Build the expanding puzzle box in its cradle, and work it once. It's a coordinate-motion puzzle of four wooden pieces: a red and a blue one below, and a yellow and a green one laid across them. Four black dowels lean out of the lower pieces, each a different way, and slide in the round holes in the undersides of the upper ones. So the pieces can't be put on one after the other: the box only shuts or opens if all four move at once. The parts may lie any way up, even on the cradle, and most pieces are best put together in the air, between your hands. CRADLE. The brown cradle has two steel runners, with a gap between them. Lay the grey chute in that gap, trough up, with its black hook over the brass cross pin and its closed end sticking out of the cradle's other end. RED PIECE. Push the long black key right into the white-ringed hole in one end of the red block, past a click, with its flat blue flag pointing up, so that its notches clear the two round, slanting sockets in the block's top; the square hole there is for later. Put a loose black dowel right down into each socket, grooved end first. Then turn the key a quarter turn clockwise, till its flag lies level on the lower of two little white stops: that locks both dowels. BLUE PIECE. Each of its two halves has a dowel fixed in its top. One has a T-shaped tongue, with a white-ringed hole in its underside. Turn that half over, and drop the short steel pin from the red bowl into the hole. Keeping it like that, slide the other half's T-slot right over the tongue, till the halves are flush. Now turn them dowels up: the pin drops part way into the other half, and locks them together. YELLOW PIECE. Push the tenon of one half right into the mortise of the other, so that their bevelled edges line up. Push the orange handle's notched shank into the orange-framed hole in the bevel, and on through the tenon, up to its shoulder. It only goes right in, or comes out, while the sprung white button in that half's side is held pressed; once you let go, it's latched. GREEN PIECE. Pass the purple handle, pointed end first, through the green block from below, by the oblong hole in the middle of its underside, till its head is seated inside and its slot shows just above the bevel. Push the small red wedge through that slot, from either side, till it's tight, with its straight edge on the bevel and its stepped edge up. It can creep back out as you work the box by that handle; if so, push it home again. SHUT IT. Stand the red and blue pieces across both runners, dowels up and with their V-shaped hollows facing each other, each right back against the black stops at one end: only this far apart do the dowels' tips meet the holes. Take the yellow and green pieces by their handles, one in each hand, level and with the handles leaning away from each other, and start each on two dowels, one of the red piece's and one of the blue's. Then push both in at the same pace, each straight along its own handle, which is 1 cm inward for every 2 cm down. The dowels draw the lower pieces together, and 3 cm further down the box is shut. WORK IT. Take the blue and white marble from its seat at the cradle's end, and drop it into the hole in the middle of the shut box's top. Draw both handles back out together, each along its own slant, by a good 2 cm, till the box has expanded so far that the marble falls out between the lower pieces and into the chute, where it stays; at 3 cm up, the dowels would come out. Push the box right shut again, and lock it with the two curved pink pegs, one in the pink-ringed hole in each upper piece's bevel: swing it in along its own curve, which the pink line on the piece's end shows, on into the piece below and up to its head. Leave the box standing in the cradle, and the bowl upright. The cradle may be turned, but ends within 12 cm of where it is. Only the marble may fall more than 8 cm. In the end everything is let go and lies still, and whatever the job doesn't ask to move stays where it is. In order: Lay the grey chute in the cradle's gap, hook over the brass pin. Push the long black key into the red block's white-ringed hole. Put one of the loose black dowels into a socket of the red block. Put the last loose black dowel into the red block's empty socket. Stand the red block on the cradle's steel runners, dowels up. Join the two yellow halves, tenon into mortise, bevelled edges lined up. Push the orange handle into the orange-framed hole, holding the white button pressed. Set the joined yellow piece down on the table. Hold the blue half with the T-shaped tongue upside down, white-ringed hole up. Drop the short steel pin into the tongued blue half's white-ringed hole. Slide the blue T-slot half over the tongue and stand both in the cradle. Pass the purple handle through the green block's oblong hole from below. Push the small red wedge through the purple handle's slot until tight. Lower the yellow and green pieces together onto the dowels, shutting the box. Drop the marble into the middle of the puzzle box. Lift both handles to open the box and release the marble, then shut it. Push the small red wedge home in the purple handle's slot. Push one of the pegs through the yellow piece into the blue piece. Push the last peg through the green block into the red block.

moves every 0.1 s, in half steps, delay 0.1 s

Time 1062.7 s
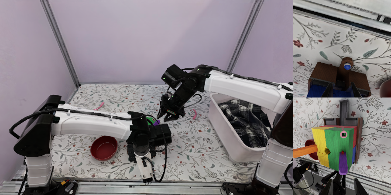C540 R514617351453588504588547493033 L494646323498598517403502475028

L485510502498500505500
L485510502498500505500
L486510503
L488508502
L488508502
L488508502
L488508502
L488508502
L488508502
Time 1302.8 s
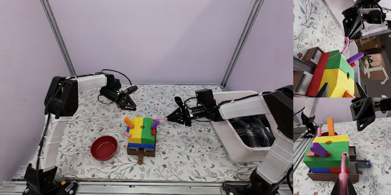C540 R523628361404527497499508600012 L483625374587525457506409459040

R499496498
R499496498
R499496498
R500496500
R499496498
R500496500
R499496498
R500496500
R499496498
R499496498
R500496500
R500496500
R499496498
R500496500
R499496498
R499496498
R499496498
R500496500
R500496500
R499496498
R500496500
R499496498
R499496498
R499496498
R500496500
R500496500
R500496500
R499496498
R500496500
R500496500
R500496500
R499496498
hold
R497498499501502502490
hold
R496500500
R497502502503506501490
R495504503
R494506501503506498490
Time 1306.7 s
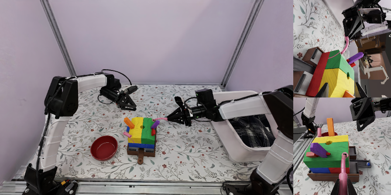C540 R524628361404527497499508600012 L483625374587525457506409459040

R492508502503504496490
R489508501503504494490
R490508503503504494490
R490508503502504492490
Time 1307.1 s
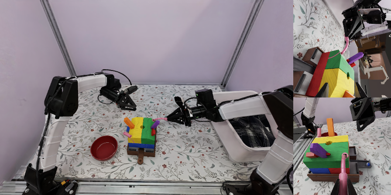C540 R523628361404527497499508600012 L483625374587525457506409459040

R492506502502504495490
R492508502502504495490
R492508502502504495490
R494506501502504495490
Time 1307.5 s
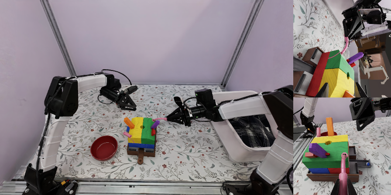C540 R523628361404528497500508600012 L483625374587525457506409459040

R494508501502504495490
R494506501502504495490
R494506501502504495490
R494508501502504495490
R494508501
R494508501
R494508501
R494506501
R494506501
R497506502
R498504501
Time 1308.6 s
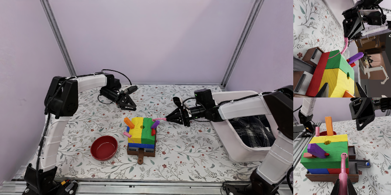C540 R522628361404529499501507600012 L483625374587525457506409459040

R498504501
R498504501
R501504502
R501504502
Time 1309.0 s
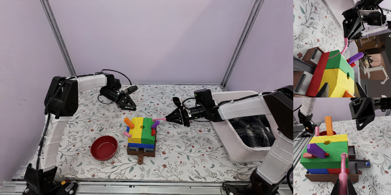C540 R522628361404529499501507600012 L483625374587525457506409459040

hold
R501504502
R501504502
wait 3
R497510499496502489490
R495514496494502476490
R497516495494502476490
R497514495492502473490
